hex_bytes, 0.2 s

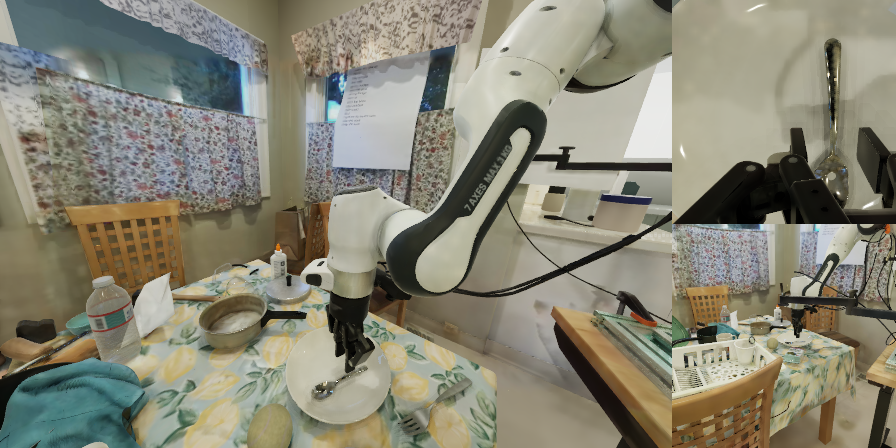R 33 378 346, -1 100 1, 49 1 -87, 36. Camera 434, 1 26 96, 100 -4 0

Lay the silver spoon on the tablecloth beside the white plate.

8008008007FE807801981
